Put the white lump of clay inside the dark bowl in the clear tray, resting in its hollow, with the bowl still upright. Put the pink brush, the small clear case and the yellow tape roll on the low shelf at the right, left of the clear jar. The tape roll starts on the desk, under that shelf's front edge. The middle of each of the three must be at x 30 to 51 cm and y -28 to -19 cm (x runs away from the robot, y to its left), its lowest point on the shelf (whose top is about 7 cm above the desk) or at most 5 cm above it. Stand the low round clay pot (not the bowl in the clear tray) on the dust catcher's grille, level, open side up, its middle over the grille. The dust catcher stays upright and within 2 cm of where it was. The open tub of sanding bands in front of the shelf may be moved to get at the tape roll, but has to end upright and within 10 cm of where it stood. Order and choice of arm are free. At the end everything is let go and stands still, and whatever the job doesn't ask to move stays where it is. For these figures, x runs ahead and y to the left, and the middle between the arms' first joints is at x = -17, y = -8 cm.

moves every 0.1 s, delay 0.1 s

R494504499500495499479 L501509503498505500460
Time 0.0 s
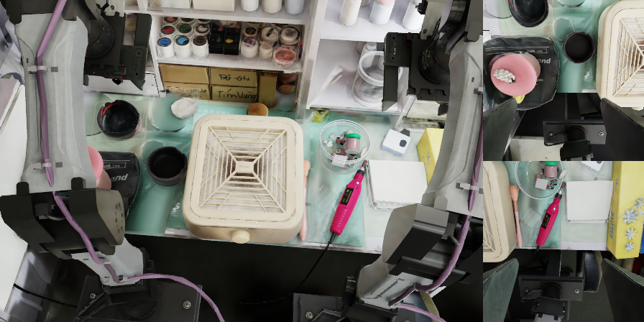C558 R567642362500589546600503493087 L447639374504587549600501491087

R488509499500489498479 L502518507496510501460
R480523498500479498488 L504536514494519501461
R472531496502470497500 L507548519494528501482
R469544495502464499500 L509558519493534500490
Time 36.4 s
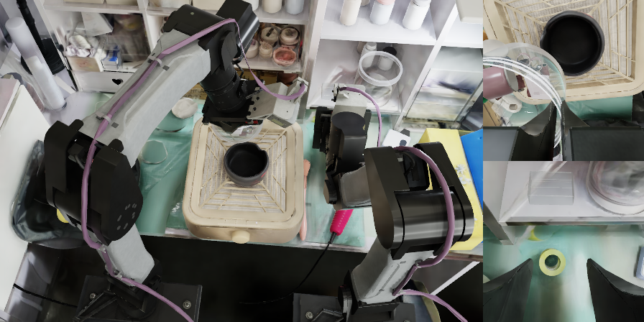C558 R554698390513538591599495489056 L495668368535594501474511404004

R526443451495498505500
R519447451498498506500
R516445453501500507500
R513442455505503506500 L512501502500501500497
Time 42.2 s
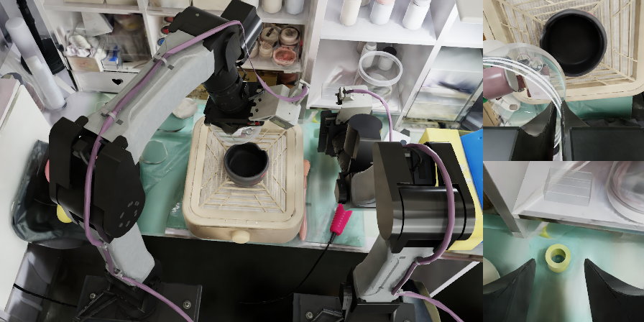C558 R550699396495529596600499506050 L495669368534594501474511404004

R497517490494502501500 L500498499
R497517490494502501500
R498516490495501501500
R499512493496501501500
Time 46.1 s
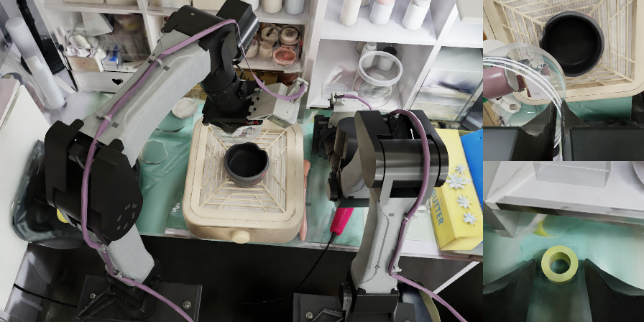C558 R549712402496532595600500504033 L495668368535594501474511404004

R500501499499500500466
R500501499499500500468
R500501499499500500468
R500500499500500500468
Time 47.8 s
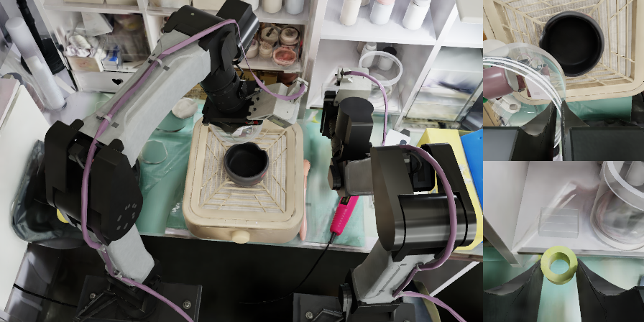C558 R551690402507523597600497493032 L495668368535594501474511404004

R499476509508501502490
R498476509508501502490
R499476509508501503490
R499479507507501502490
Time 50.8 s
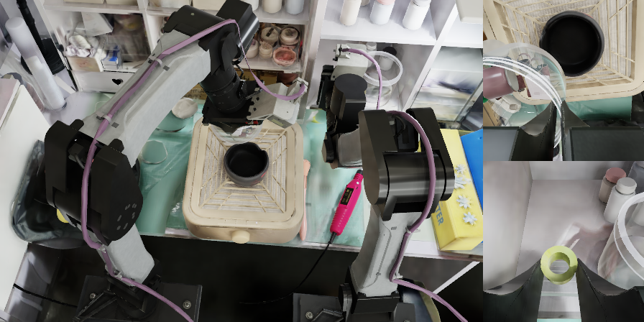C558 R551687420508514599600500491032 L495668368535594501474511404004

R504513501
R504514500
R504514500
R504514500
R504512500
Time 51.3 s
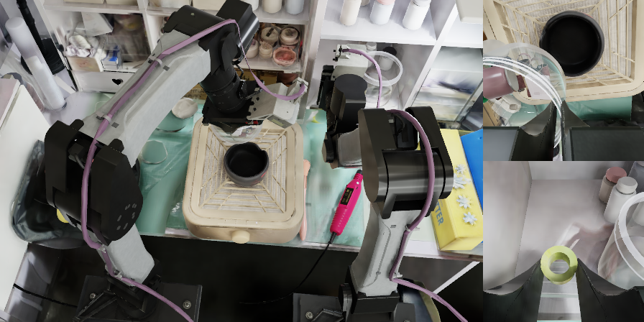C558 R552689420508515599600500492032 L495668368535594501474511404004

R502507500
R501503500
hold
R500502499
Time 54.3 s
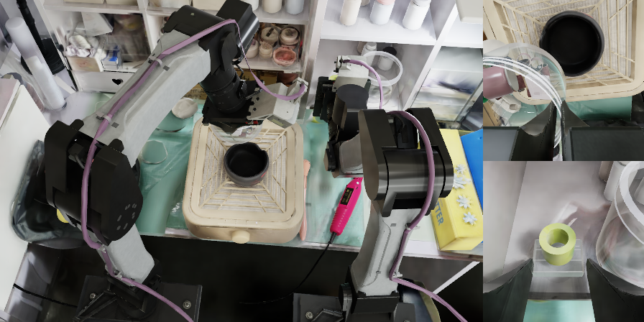C558 R552692414508518598600500492055 L495668368535594501474511404004

R497484474
R496483465
R495482459
R506483451492499500500
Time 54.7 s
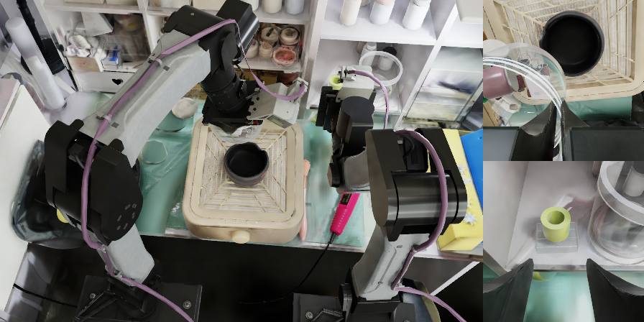C558 R552688403507516598600500493055 L495668368535594501474511404004

R518487445482499500500
R524478442483499502500
R525473442486499504500
R518474440488499506500
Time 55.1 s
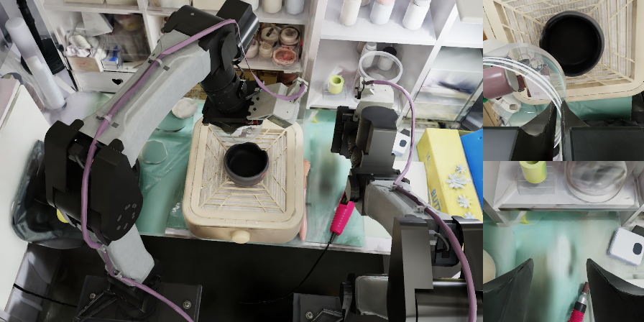C558 R560689379510544589599499489055 L495668368535594501474511404004

R514471441490500507500
R510464445495503507500 L512500502500502500498
R508464445498505506500 L524501503500504501498
R506469451500506505500 L548505506500506501497
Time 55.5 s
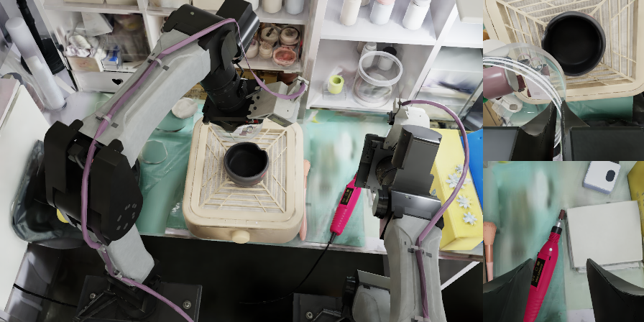C558 R566685355512560579598506481055 L498666369536593503473514405004

R504472457501507504500 L567513507498507502498
R501475471502505502500 L577520508497504502498
R500480479502504501500 L579523509498500502498
R499484491 L578526508498498502498
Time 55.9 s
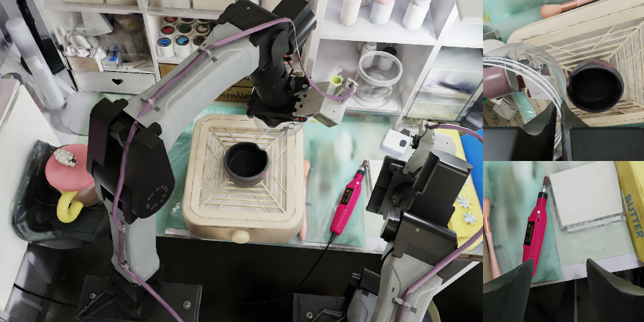C558 R567680341517562576595509471055 L522669371536593500463514408004

R498486497 L577527507498496503498
R498488500 L568536506498496503498
R498488500 L559544503497496503498
R498489500 L541556501497496503498
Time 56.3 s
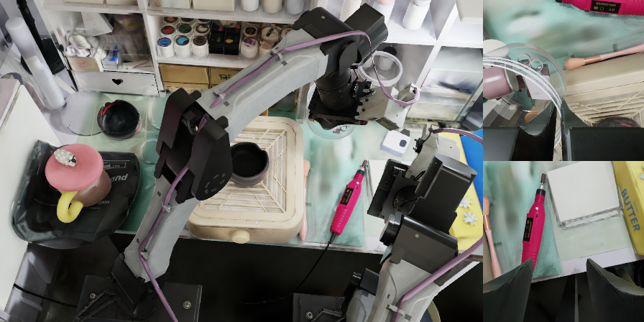C558 R567680340518562576595509470055 L546677373536593499463513408004

R498488500 L530562500499496502498
R499491501 L512562495498497504498
R499495501 L500565491495498507498
L495561491495499507498
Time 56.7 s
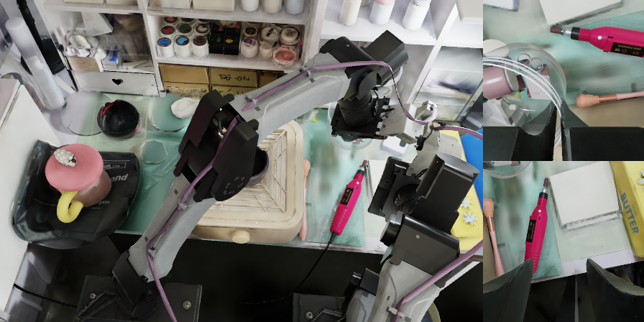C558 R567677340518560578595509471055 L555691375539592502466516407004

L496557492496499506498
L494551491496499507498
L494544490496499507498
L494535491496500506498
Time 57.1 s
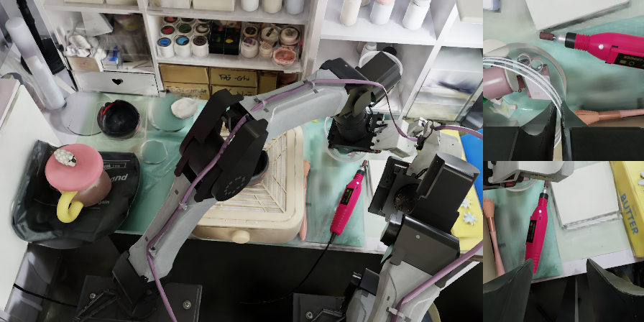C558 R567677340518560578595509471055 L555701375538592502467516407004

L495529491497500505498
L495526491497500505498
L495525491497500505498
L496523491497500505498
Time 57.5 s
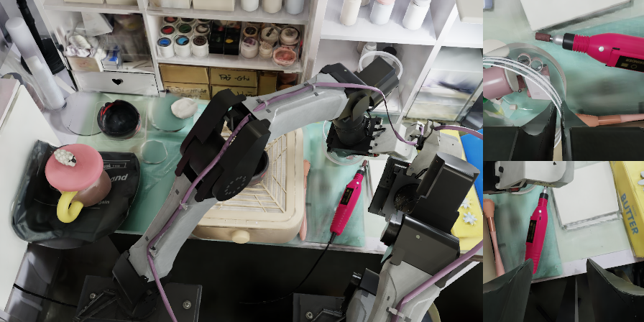C558 R567677340518560578595509471055 L554702375538592502467516407004

L496523491497500505498
L496520492497500505498
L497514495498500503498
L498507498
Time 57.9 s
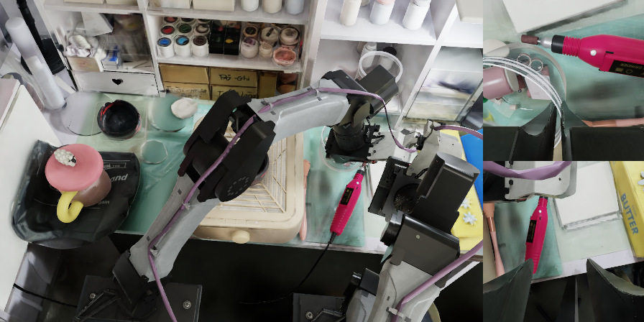C558 R567677340518560578595509471055 L553707373534594499466512407004

hold
hold
R501500500500500500466 L499501499500500501528
R501500500500500500466 L499501499500500501528
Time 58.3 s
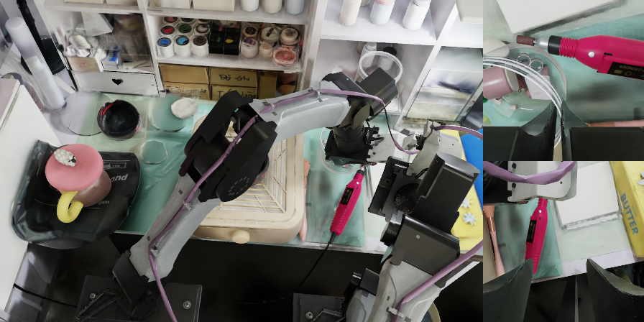C558 R567677340518560578595509471041 L553708373534594500466512407011

R500500500500499500481 L499500499499500500519
hold
hold
hold
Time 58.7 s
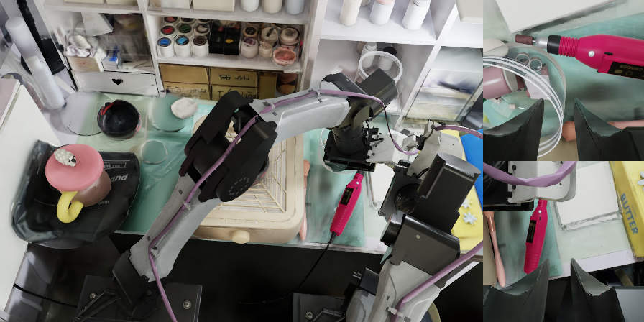C558 R567677340517560578595510471021 L553708373534594500466512407030

hold
hold
hold
hold
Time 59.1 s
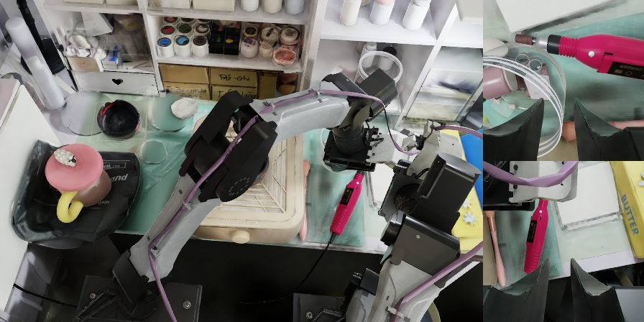C558 R567677340517560578596509472021 L553708373534594500466512407030

hold
R491507502498499503500 L501489500
R483513503496497506500 L500478501
R465527503491495510500 L501461505502499498500
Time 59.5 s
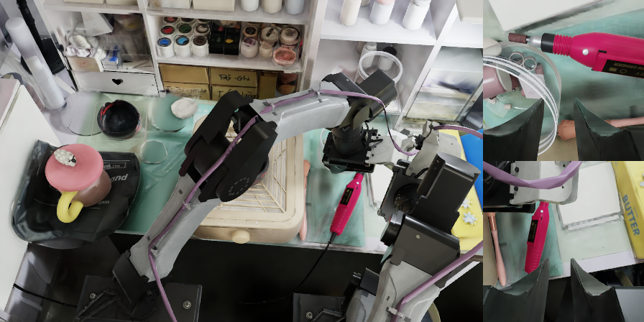C558 R564677341513560579596511476021 L551707371531595497466508406030

R453541501487495513500 L504448510504498495500
R447553492485497513500 L486446522506490490500
R449555486486501512500 L468446534507482485500
R457547486490502509500 L446450543508474483500
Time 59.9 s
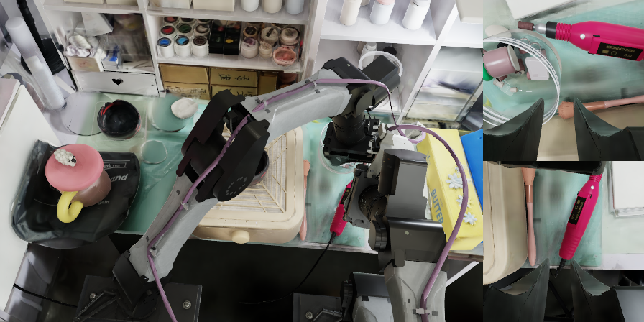C558 R544690340490571569598521492021 L548696375536593501472512405030

R464540488493502508500 L435457544507470483500
R476529492495503506500 L432471538506469484500
R483523494496503505500 L432481534505469484500
R492517497497504502500 L431487531505469484500
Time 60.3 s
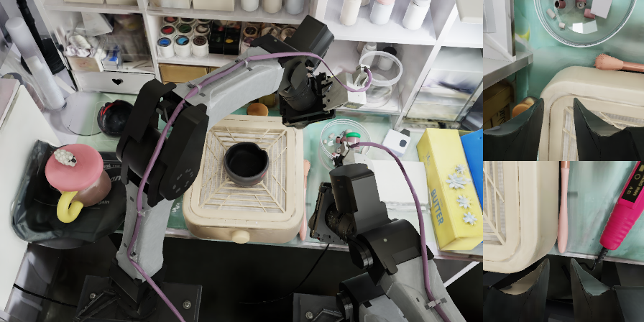C558 R532698337481574565596528496021 L526687391549584524509523403030

R498514498498504501500 L432488530505469483500
R502512498498504499500 L433490529505469483500
R503511498499503499500 L434492528505469482500
R503511499499503499500 L433498526505469482500
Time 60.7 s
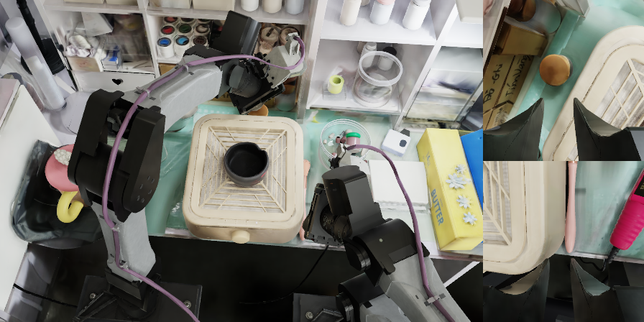C558 R531698337480574564595530495021 L503686404550572548546525415030

R503511498499503498500 L432503524505469482500
R502508499 L433512521502469482500
R502504500 L435519519500470482500
R501502501 L446525517497474483500
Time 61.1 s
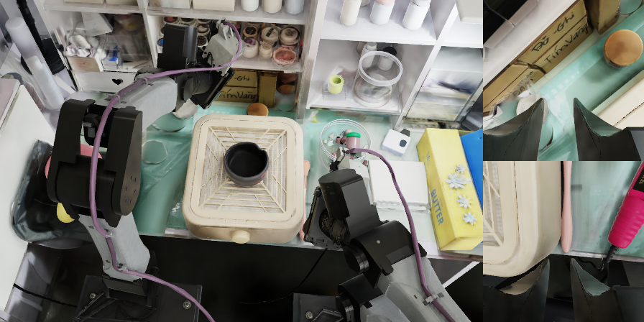C558 R532701336482575564595529493021 L479690414541560569576519438030

L456532517495477485500
L472533512493483488500
L481527508494488491500
L490513504497493494500
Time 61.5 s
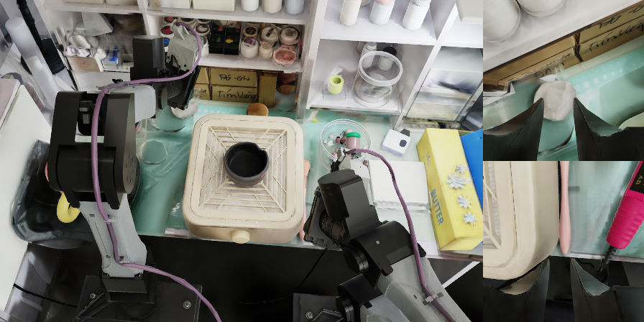C558 R532701337483575564595529492021 L467700419534558574589505455030

L494505502499496497500
L496501501500497498500
L497500502
L497501501
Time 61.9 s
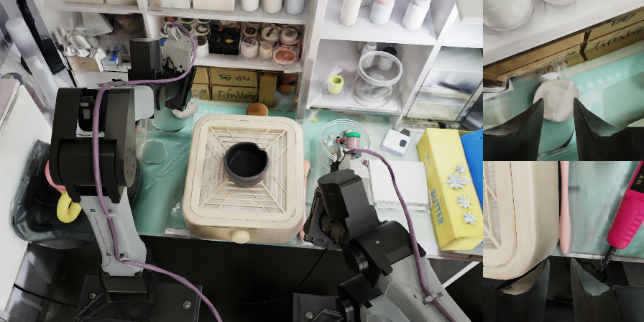C558 R532701337483575564596528492021 L467701420534558574590503457030

L496501501
L496502500
L497502500
L499502500
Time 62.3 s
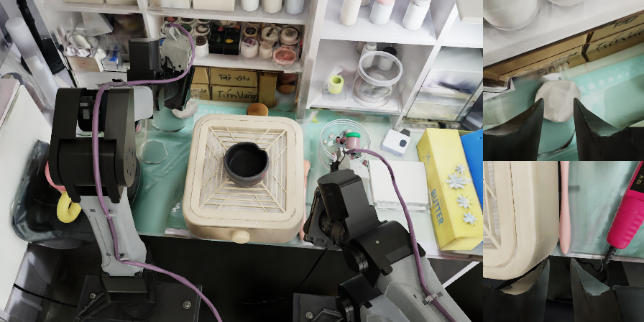C558 R532701337483575564596528492021 L466701420533558575591503458030

hold
hold
hold
hold
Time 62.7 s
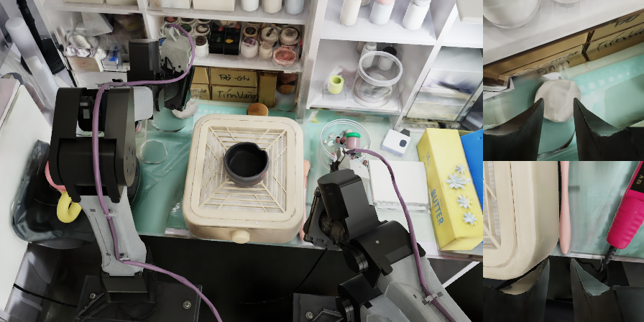C558 R532701337483575564596528492021 L466701420533558575591502458030

hold
L499500500500500501540
L499500500500500501540
L499500501500500501529
L499500500500500501508
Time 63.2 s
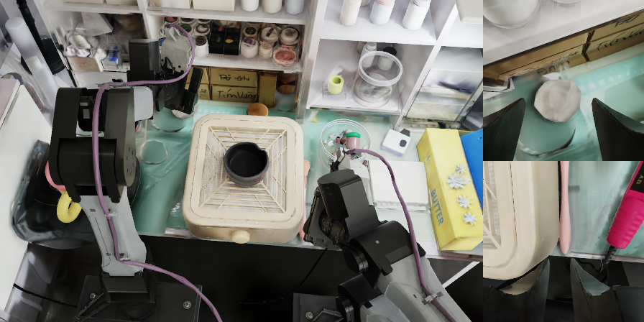C558 R532701337483575564596528492021 L466701420533558575591502458073

hold
hold
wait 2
R499510499 L499513502
R498519498 L497525503
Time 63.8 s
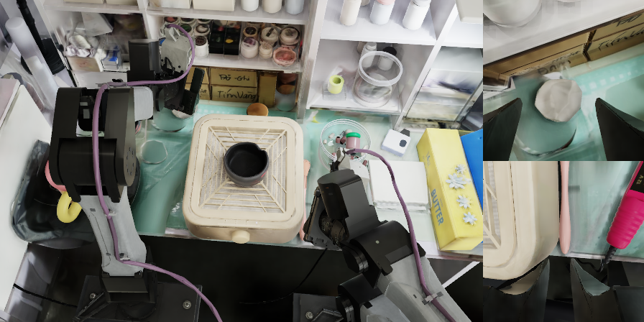C558 R531703337482575564596529493021 L466702421533557576591503458076

R499518497499499500500 L497526500
R500517498 L497526497
R499516500 L499519500
R500513499 L500513501
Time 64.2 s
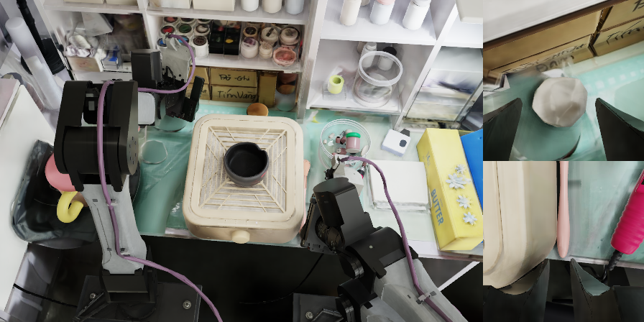C558 R531709336481575563596529494021 L465710421532558575591503458076

R501512499 L500514498
R501511501 L500511499
R501511499 L500508500
R503507500 L500509499
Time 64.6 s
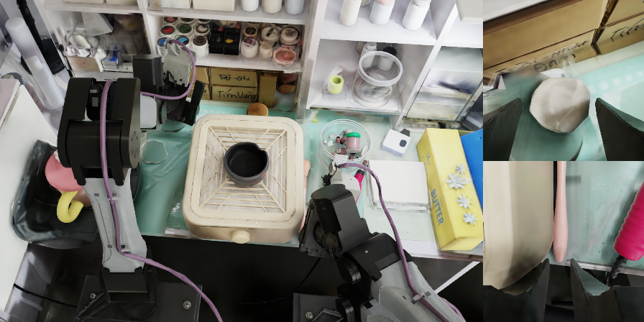C558 R530713336481575563596529495021 L465713421532558575591503458076

R504502504 L500508499
R505501507 L500507499
R506501507 L500506499
R505501504 L500505499
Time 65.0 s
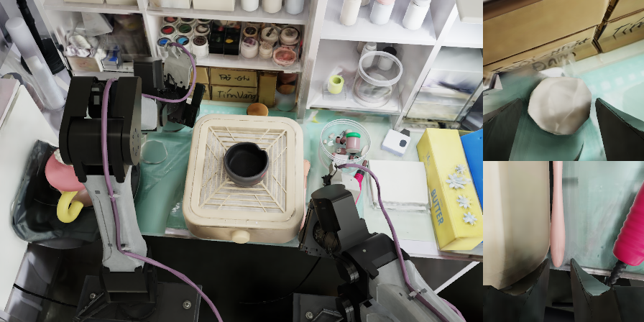C558 R531713338482575564595529493021 L465714421532558575591503458076

R503500504 L500505498
R503500506 L500505498
R503500505 L500505498
R502500502 L500505498
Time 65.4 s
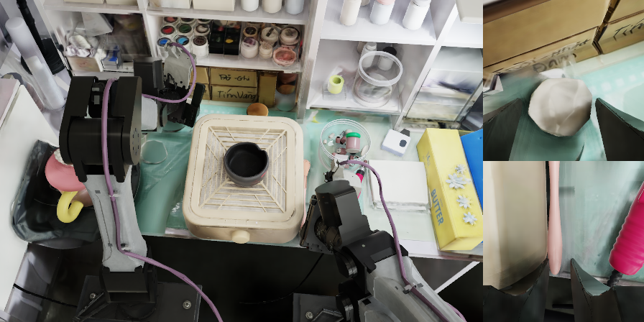C558 R532713340481574564595530493021 L465714422532557575591503458076

R502500500 L500505497
R502500500 L500505497
R502500500 L500505497
R502500499 L500505497
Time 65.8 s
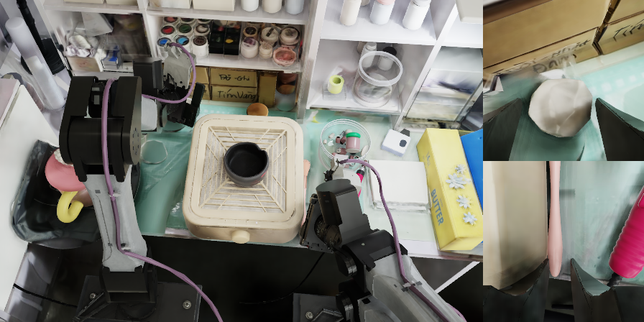C558 R531713340481574564595530494021 L466714422533557576591503458076

R502500500 L500504497
R502500500 L500504497
R502500500 L500504498
L500504498
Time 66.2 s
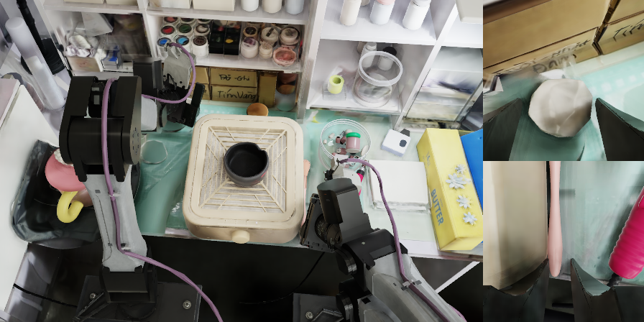C558 R531713340481575564595530494021 L466714422533557576591503458076

L500504498
L500504498
L500504498
L500504498
L500504498
L500504498
L500503498
L500503498
L500504498499500500460
L500504498499500500460
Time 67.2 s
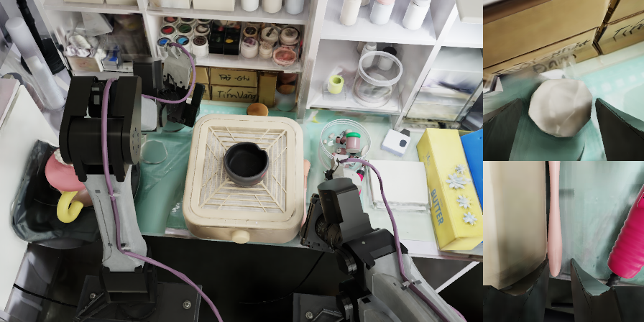C558 R532713340481575564595529494021 L467714421535556575590502456060

L497503499499499501460
L497503499499498501460
L497502499499498501460
L497502499499498501460
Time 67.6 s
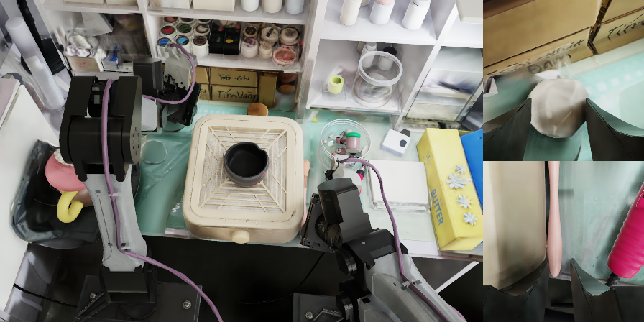C558 R532713340481575564595529494021 L467714421535556575590502456053

L497503499
L497503499
R498500495500500498500 L497489499
R496500492500500497500 L497479498
R495500492 L497473500
R495502493 L497465505504498501490
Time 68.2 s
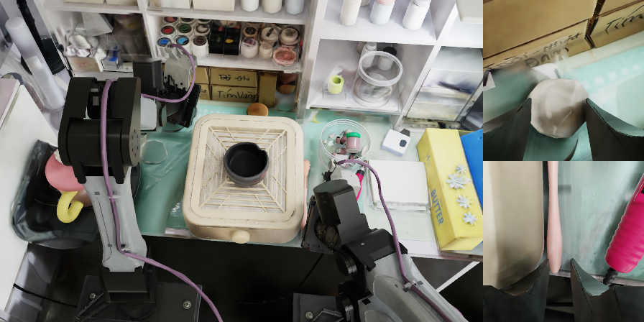C558 R532714338485576564597524494021 L466714418535561572590500456053

R494504493 L497459510506498500490
R494505494 L498457513507498500490
R496505497 L498454516509498499490
R497505498 L499450519511498499490
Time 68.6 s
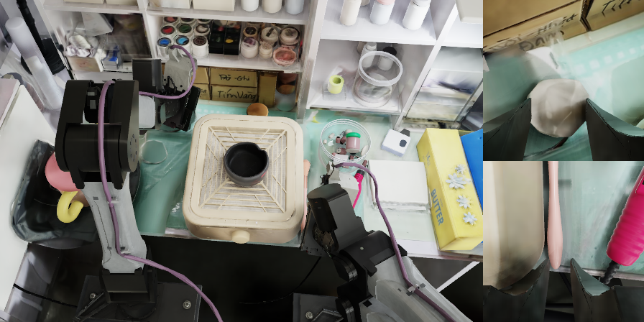C558 R532714337486575564597524493021 L466715415534565568590499456053

R497506499 L499449521512498499490
R497506500 L499447523513498499490
R498506502 L499446525514498499490
R498506503498498502500 L499446526514498499490
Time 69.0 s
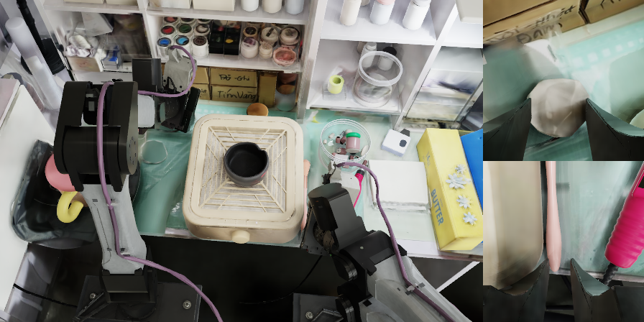C558 R533713339487575565597524491021 L465715413533567566590498456053

R497506503498497502500 L499446527515498499490
R496506500498496502500 L500446527515498498490
R496506497498496502500 L500446527515499498490
R495506495498496502500 L500446527515499498490
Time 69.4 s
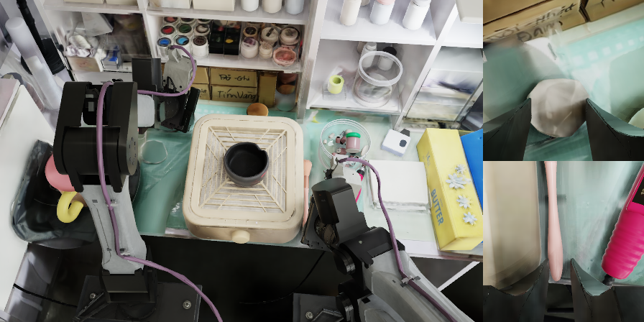C558 R533713341487575565597524491021 L465714414533567566590499457053

R495506495498497502500 L500446527515499498490
R495506495498497502500 L500453523513499498490
R495506495498497502500 L501469514509499498490
R496506495498497502500 L501487506504499499490
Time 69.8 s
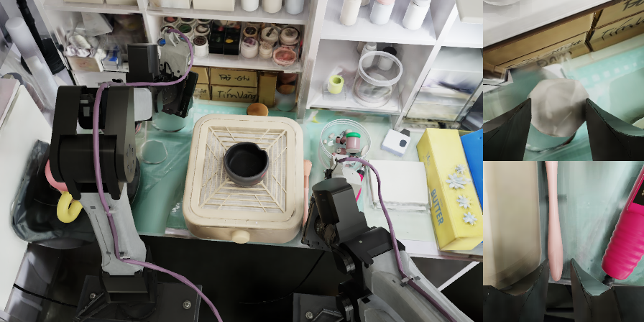C558 R533713341487574565597524492021 L465702420533559574590504457053

R497506495498498501500 L501497502
R498506495498499501500 L501499501
R498505495
R499505495
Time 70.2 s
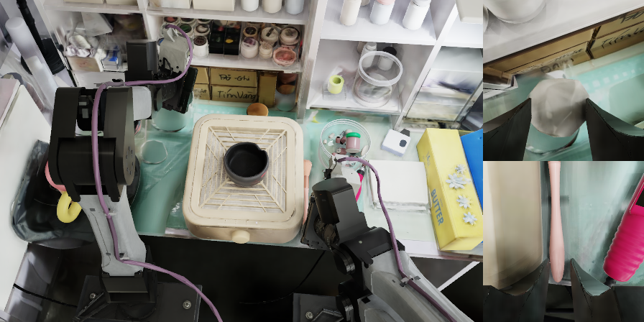C558 R533713341486574566597525493021 L465701420533558574591503458053

R499505495
R499505495
R499505495
R499505495
R499505495
R500505495
R500505495497499501478
R499505495497499501478
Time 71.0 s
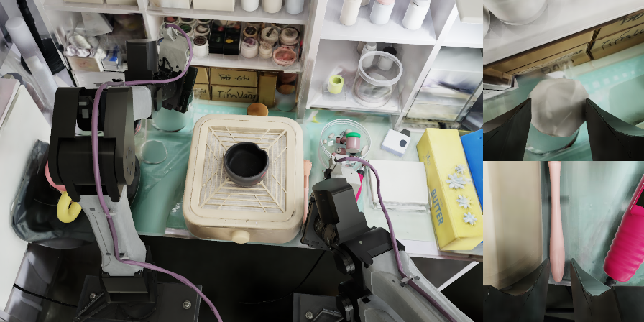C558 R533714341486574565597525493013 L465701420533558575591503458053

R498504496498499501488
R499504496498499500488
R499504496498500500488
R499504496
R500504496
R500495496 L496497493
R501486496 L491493486
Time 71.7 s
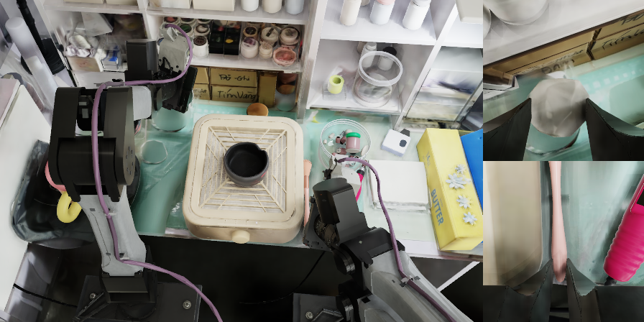C558 R533714341486574565597525493013 L465701420532558575591503458053

R501473498501500500490 L477484476500498502490
R501461504504500501490 L463482466498496503490
R499444511507501502490 L450489468493495503490
R496429517510501503490 L445495475489494502490
